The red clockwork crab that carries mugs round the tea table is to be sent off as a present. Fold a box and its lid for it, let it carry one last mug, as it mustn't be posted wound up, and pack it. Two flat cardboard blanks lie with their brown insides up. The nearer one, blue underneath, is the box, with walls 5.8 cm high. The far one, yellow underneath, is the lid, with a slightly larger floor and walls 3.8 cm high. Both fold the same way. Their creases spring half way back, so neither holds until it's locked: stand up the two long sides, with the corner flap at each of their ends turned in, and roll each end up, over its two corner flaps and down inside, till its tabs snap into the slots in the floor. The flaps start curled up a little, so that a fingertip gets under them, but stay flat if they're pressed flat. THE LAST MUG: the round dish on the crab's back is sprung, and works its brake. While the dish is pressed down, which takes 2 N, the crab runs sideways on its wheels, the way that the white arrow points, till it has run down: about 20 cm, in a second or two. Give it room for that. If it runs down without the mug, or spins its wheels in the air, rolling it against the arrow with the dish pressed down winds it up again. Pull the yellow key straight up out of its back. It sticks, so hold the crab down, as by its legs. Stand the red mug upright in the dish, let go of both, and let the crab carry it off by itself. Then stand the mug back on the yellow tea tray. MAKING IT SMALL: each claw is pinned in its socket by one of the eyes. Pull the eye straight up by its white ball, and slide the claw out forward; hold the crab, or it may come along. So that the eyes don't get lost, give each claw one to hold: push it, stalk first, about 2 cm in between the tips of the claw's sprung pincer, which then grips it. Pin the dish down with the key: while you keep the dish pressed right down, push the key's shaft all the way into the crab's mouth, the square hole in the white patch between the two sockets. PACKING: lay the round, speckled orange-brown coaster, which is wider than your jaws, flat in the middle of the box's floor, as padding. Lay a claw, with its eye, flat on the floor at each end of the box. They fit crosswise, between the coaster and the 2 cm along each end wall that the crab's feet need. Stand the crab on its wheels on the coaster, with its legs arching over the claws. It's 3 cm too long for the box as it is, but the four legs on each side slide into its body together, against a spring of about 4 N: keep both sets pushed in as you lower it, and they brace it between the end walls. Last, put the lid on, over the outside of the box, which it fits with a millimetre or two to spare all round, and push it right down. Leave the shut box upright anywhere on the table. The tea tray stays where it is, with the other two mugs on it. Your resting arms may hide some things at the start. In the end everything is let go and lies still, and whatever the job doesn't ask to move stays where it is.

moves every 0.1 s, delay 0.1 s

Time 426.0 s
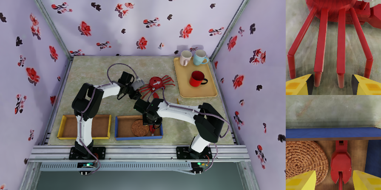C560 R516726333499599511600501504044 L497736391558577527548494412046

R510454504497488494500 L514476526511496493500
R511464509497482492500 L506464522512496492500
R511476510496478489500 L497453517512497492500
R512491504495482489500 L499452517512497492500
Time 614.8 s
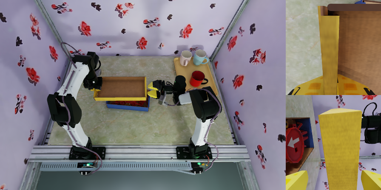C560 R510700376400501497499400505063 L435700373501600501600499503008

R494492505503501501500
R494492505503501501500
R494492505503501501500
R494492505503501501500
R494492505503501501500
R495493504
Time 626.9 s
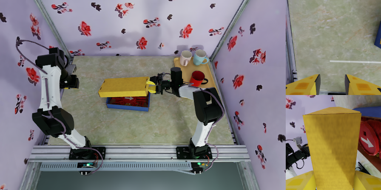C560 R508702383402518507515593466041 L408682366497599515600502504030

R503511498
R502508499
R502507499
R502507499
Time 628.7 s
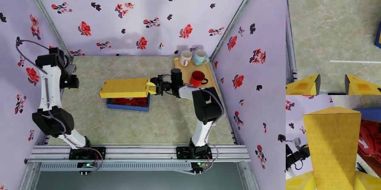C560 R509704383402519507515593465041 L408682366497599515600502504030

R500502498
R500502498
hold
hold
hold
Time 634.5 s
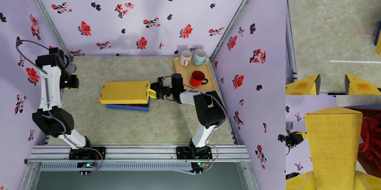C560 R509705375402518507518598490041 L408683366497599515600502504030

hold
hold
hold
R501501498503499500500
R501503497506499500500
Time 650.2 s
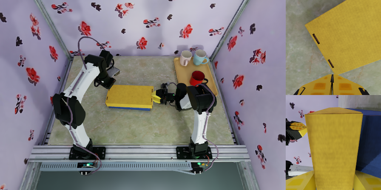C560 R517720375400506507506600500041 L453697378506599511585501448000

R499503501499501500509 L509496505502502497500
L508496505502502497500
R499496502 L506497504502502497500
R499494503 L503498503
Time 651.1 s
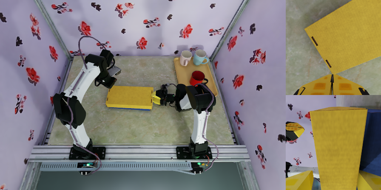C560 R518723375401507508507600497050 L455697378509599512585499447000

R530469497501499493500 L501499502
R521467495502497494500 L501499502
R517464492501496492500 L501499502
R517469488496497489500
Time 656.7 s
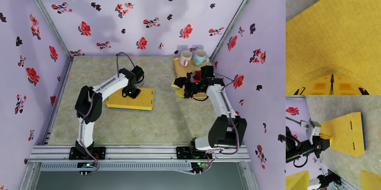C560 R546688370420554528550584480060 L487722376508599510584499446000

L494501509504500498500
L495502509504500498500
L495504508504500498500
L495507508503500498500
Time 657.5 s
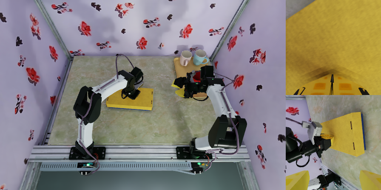C560 R546688370420554528550584480060 L487723376509599512584499446000

L495512508
L495512508
L495512508
L495512509
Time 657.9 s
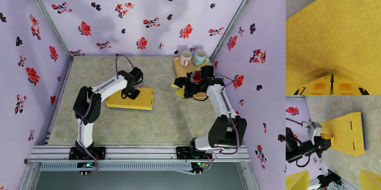C560 R546688370420554528550584480060 L487723376510599512584499446000

L495512508
L495512508
L495512508
L495512508
L495512508
L495512508
L495512508
L495512508
L495512508
L496493507
L497474505
L495455503501499500514
L494437501501498499506
L478444496501495500511
L462457489499491501506
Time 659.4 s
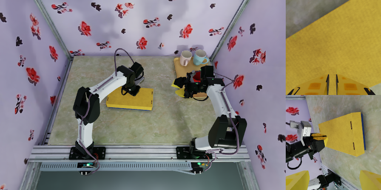C560 R546688370420554528550584480060 L489711378512598516584498446008

L449465486499488501506
L443465487501486500514
L444467487502486500514
L446471487503487500508
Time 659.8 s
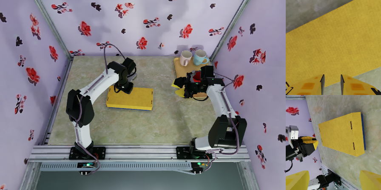C560 R546688370420553528550584480060 L477705376509598515589499455023

L460478489502490500500
L460479489502490500513
L458478489502489499513
L451476487503488499507
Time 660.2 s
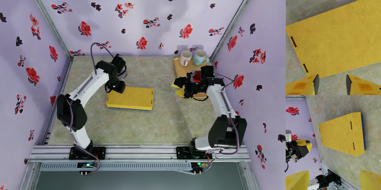C560 R546688370420553528550584480060 L465701374507598517593499464036

L460477488503490499500
L461477488503491499514
L460479487502491499514
L452479486502489500508
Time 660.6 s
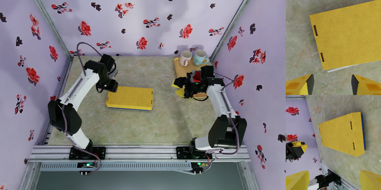C560 R546688370420553528550584480060 L454696373506598520597499475049

L462480486502492499500
L464479484502493499514
L463480484502493499514
L458479483502492499508
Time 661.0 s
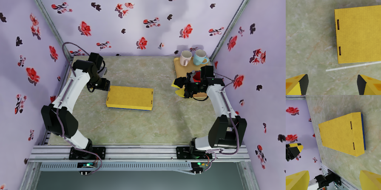C560 R546688370420553528550584480060 L442693372503598522599500487063

L466481484502494499500
L473481484502495499514
L478483486502497499513
L478482487503497499507
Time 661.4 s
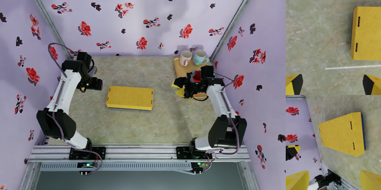C560 R546688370420553528550584480060 L430690370500598521600501497080

L480481489504497499500
L484480489505498498500
L487480490505499498500
L489480491505499498500
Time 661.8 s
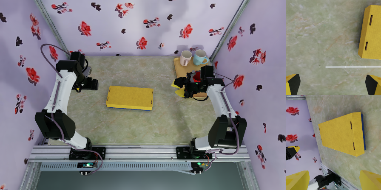C560 R546688370420553528550584480060 L425689369499598521600501501080

L491480492505499498500
L492480492505499498500
L492479493505499498500
L494478493506500498500
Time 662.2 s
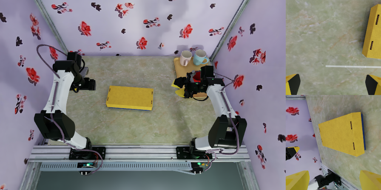C560 R546688370420553528550584480060 L422689368498598520600501504080

L496479494506501498500
L499480494506501498500
L500481494506501498500
L500481495506501498500
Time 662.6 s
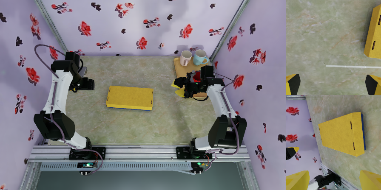C560 R546688370420553528550584480060 L420689368497598521600502505080

L500481495506501498500
L500481495506501498500
L500481495506501497500
L500481495506501498500
L500483495505501498500
L501487496504501498500
L501489497503501498500
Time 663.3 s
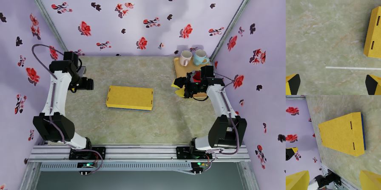C560 R546688370420553528550584480060 L420687367498597523600501505080

L501489497503501498500
L501489497503501498500
L501489498503501498500
L501489498504501498500
L501489498504501498500
L501489498503501498500
L501489498503501498500
L501489498503501498500
L501490498503501498500
L501491498503501498500
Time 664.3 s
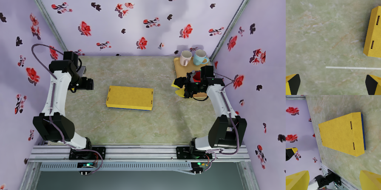C560 R546688370420553528550584480060 L420686367498597523600501505080

L501492498503501498500
L501492498503501498500
L501492498503500498500
L501492498503500498500
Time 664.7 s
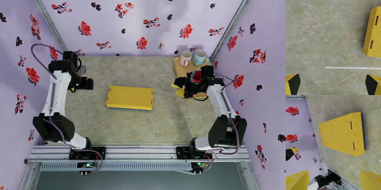C560 R546688370420553528550584480060 L420686367498597523600501504080

L501492498503500499500
L501492498503500499500
L500492498503500499500
L500492498503500499500
L501492498503500499500
L500492498503500499500
L500492498503500499500
L500492498503500499500
L501492498503500499500
L501492498503500499500
L501493498
L501495499
L500496499
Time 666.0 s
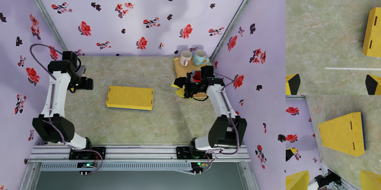C560 R546688370420553528550584480060 L420685367499597524600501504080

L500496499
L500496499
L501496499
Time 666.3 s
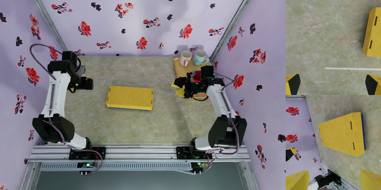C560 R546688370420553528550584480060 L420685367498597524600500504080

done
